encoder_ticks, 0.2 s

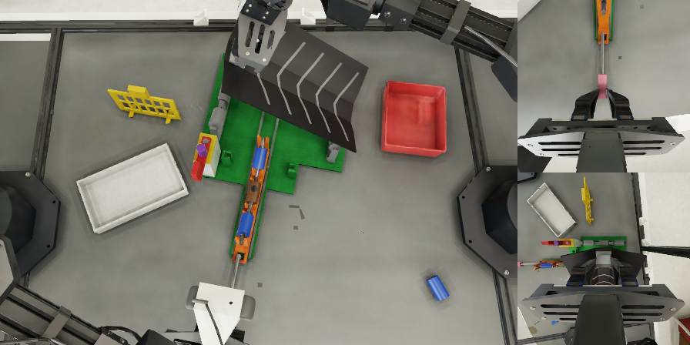R joints -28 25 -24 4 70 -17, 244 19 199, 8 34 -94, 98 -21 1, 32. L joints -34 30 -3 21 74 -119, -181 60 47, 36 -7 -93, -19 -98 0, 20. Camera -146 -1 780, 30 0 -95, -1 -100 0
1735,2338,1773,2097,2848,1856,32,1665,2385,2008,2282,2884,691,20

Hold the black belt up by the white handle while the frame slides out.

1734,2342,1772,2098,2852,1854,0,1654,2383,2011,2276,2881,694,0
